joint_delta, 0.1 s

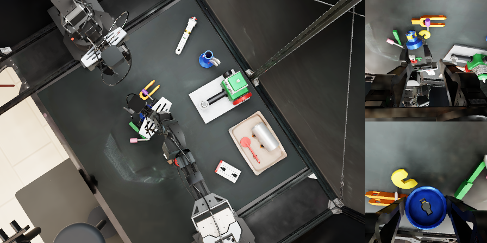R joints -7 32 -4 24 40 -46, 17 100 43, -23 44 -87, -91 -40 4, 60. L joints 8 -50 50 2 56 -1, 40 243 205, 8 -58 -81, 99 17 -3, 44. Camera 92 -31 1059, 2 3 -100, 84 -55 0

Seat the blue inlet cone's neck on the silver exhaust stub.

R493448528413493368458 L500500500500500500501
